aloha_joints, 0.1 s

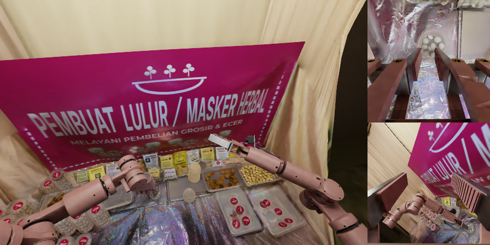R joints -98 79 88 -113 107 40 -40, 450 -87 454, 46 88 13, 71 -28 -65, 68. L joints -109 -109 126 -72 5 79 -61, 482 154 55, 22 -10 -97, 10 -99 12, 22. Torso joints 216. Base. Camera 57 1 833, 77 0 -63, 1 -100 0
[-1.901, -1.901, 2.203, -1.258, 0.080, 1.379, -1.060, 0.27, -1.706, 1.383, 1.528, -1.977, 1.871, 0.694, -0.705, 0.84, 0.216, 0.000, 0.000, 0.000]

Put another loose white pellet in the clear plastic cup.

[-1.892, -1.899, 2.193, -1.321, 0.087, 1.456, -1.086, 0.28, -1.706, 1.383, 1.528, -1.977, 1.871, 0.694, -0.705, 0.84, 0.216, 0.000, 0.000, 0.000]
